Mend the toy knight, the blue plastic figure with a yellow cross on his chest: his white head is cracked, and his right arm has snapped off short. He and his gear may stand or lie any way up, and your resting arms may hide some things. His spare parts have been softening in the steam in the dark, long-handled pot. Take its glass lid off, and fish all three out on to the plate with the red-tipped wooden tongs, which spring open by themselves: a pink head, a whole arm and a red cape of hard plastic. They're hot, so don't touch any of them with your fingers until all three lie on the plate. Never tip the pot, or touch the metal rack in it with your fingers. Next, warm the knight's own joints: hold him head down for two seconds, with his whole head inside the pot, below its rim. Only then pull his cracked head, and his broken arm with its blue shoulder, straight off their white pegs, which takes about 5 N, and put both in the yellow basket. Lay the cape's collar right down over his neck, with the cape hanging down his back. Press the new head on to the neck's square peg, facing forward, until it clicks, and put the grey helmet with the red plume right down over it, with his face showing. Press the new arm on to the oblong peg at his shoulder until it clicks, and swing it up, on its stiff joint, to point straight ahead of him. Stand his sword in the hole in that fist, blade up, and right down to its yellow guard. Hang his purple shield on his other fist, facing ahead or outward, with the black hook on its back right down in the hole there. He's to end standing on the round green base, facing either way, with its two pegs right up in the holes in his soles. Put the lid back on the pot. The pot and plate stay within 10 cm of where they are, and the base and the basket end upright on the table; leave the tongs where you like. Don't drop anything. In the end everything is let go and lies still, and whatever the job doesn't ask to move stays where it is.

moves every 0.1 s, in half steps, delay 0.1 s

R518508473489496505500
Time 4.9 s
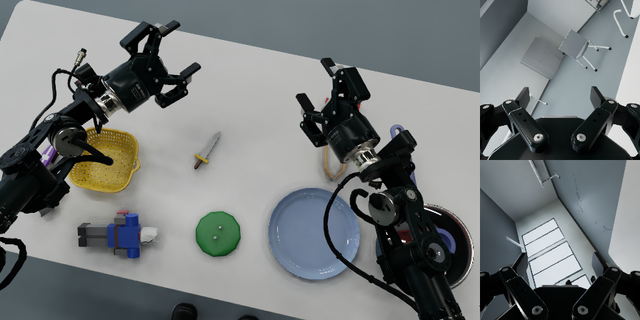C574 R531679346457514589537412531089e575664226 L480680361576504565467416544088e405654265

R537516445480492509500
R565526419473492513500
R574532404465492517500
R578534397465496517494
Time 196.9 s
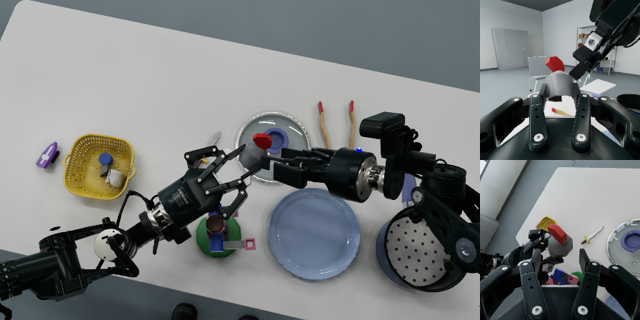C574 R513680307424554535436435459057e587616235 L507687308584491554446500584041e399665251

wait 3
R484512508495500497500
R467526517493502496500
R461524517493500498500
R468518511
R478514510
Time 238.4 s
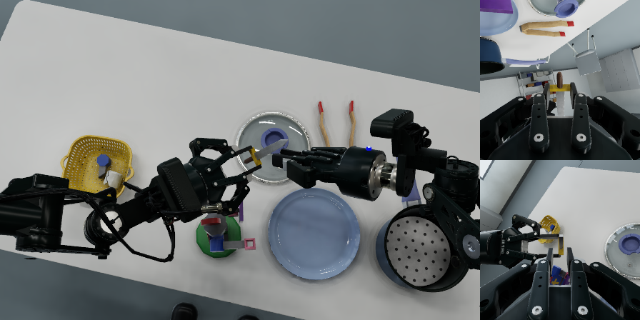C574 R516679307421552532439437453022e587615235 L507687309577542549543524413033e408621276

R504502499
hold
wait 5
R484510508498500499500
R467520517495500497500
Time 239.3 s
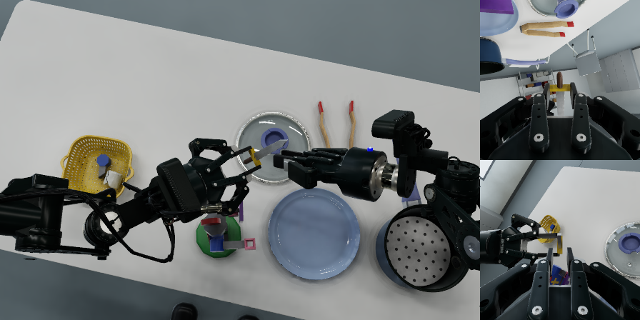C574 R516680307421552532439436453022e587616235 L506687309576542549543523413033e408620276

R464520514
R472516510
R479512508
R483508507499500498500e497524505
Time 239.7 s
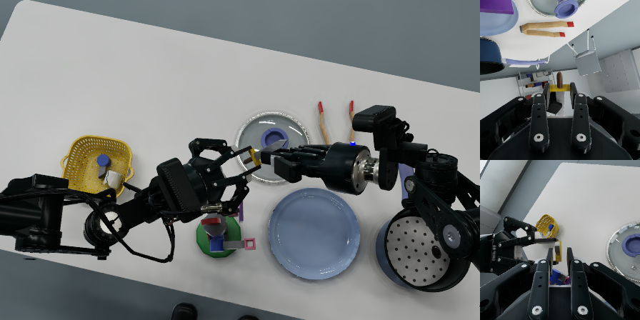C574 R511683309422554531438436454022e584619239 L506687309576542549543523413033e408620276

R491504504e500520500
R496504501
R498504501500500500477
R496502501500500500477
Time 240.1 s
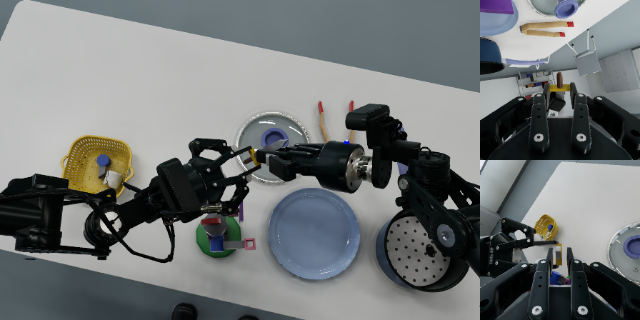C574 R510684310422555531437437455017e584621239 L506687309576542549543523413033e408620276

R496500501500500500489
R501502502500500500495
R501500502500500500495
R500500500500500500495
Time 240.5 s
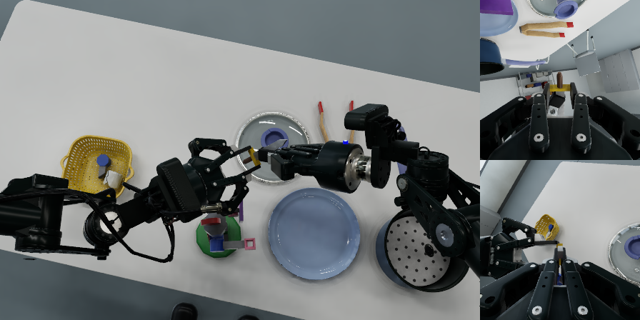C574 R509684310422554531438436454005e584621239 L506687309576542549543524413033e408620276

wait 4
L502500499500502500514
L502500499500502500514
L502500499500500500512
hold
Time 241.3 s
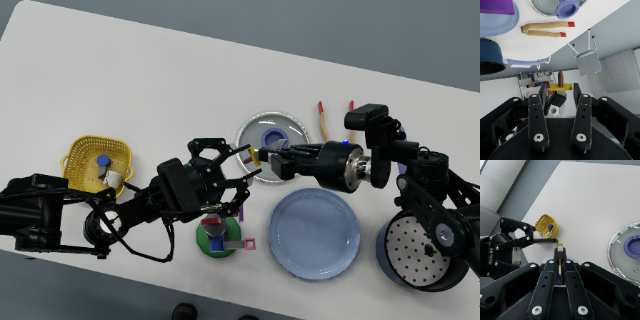C574 R509684310422555531437437455005e584621239 L506687309577542548542524412044e408620276

hold
hold
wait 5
L480490489
L463480477
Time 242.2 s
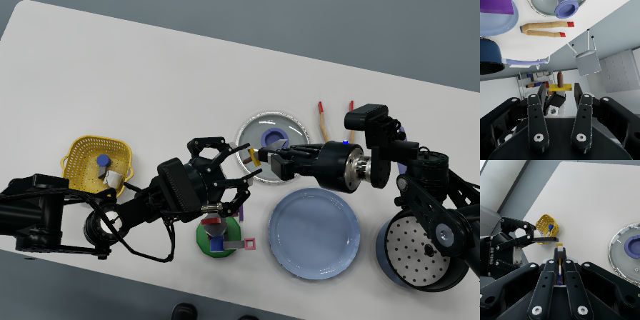C574 R509684310422554531438436455005e584621239 L506686309577542549542523413045e406620276

R498504468512480476495 L438460483497496488500
R497506435523462455495 L426442493492490479500
R491508418533448454495 L424430524482482463500
R488514416538440457495e505466488 L432420549474476449500
